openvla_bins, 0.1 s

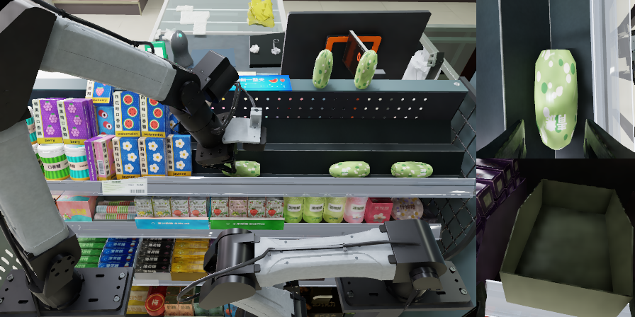R 76 316 899, -9 -34 93, 99 -14 5, 98. L -13 1 702, 40 50 77, -5 85 -53, 43. Camera 566, 1 -69 -72

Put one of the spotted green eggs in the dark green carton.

129 126 130 128 131 131 255 128 129 130 128 128 128 108
